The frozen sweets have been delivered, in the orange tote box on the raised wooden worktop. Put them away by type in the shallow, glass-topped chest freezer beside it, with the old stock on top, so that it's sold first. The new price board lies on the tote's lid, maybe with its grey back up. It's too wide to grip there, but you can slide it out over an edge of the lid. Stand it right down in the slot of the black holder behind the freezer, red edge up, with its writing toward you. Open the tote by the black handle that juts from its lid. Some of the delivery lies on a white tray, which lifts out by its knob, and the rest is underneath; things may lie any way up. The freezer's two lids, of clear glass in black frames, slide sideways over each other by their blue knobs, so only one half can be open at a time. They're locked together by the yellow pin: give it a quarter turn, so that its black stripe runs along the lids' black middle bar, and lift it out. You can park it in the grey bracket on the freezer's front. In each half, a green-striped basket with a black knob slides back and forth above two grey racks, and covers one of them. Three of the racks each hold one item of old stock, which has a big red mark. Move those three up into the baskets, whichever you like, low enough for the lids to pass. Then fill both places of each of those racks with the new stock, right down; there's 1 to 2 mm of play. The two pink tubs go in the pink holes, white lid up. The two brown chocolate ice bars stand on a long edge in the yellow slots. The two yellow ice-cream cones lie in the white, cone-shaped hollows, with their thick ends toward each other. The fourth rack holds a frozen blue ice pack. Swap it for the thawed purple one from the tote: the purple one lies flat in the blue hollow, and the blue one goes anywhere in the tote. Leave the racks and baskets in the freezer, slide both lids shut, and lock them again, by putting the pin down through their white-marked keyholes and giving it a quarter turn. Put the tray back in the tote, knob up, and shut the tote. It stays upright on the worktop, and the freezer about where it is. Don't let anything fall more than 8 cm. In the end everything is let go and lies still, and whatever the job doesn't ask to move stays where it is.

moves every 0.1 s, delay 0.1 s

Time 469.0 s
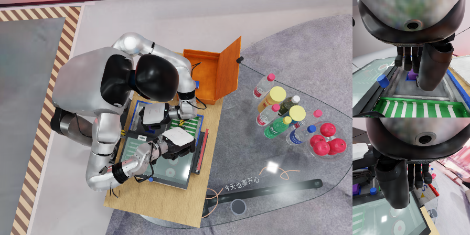C574 R506790299508596472565517574032e439751269 L475810333500598520597505477029e506731356

L501497499
L502497499
L502497499
hold
hold
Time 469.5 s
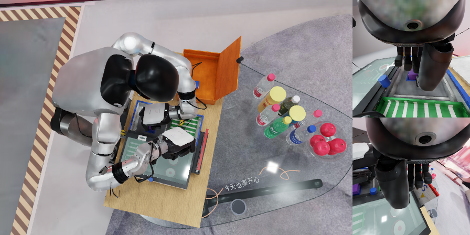C574 R506790299508596472565517574032e439751269 L476810333500598519597505478029e506731356

hold
hold
hold
hold
L499500500499499498490
L498500500498498497490
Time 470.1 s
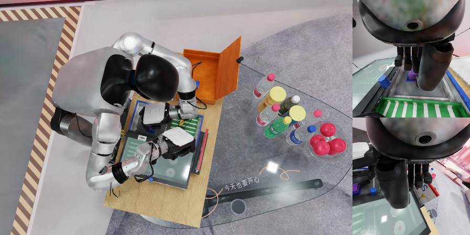C574 R506790299508596472565517574032e439751269 L476809333500598519597505478029e506730356

L497501499497498496490
L496500497497498496490
L497500497498499497490
L498501497
L499502497
